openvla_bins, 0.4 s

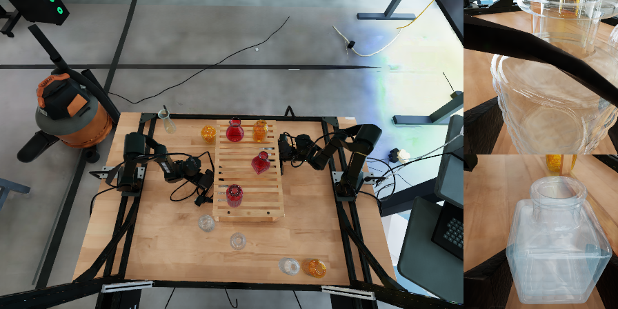R 155 -2 981, -91 -4 41, 22 -89 41, 55. L -35 173 897, 83 55 6, -50 79 -35, 71. Camera 927, 0 -42 -91

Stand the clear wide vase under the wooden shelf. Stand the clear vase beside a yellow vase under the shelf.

126 128 129 128 128 128 129 132 130 127 128 128 128 170
